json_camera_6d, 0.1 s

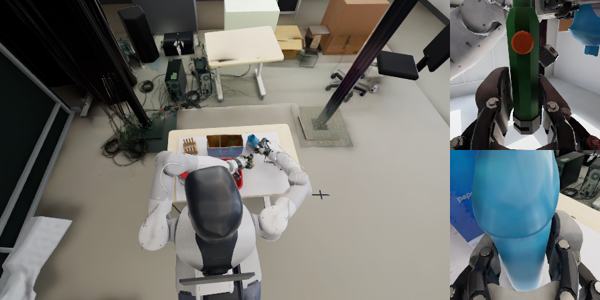R 190 -48 1401, -80 -48 35, 59 -70 39, 50. L 161 55 1215, 75 -24 62, -57 -70 43, 28. Camera 1294, 0 -49 -87
{"right": {"position": [0.190, -0.048, 1.401], "rotation": [-0.055, -0.521, -0.852, 0.592, -0.704, 0.393], "gripper": 0.050}, "left": {"position": [0.161, 0.055, 1.215], "rotation": [-0.327, 0.678, 0.659, -0.573, -0.696, 0.432], "gripper": 0.028}}

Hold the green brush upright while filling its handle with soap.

{"right": {"position": [0.190, -0.045, 1.405], "rotation": [-0.053, -0.518, -0.853, 0.590, -0.706, 0.392], "gripper": 0.009}, "left": {"position": [0.161, 0.055, 1.215], "rotation": [-0.327, 0.679, 0.658, -0.574, -0.695, 0.432], "gripper": 0.000}}
